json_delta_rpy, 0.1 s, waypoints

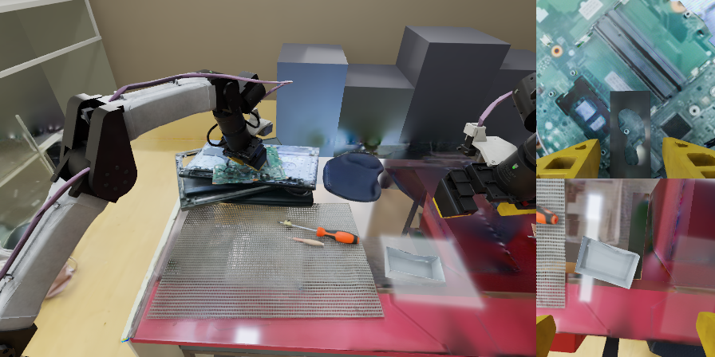R 263 -352 202, 31 6 -95, 17 -98 -1, 93. L 493 61 106, 32 -17 -93, -46 -89 0, 40. Camera -110 -54 525, 79 9 -61, 11 -99 0

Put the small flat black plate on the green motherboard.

{"right": {"position": {"x": -0.3, "y": -0.1, "z": 0.0}, "rotation": {"roll": -0.3, "pitch": -0.3, "yaw": 0.4}, "grip": 1.00}, "left": {"position": {"x": -27.1, "y": 15.5, "z": 51.8}, "rotation": {"roll": 0.3, "pitch": -0.2, "yaw": 0.5}}}
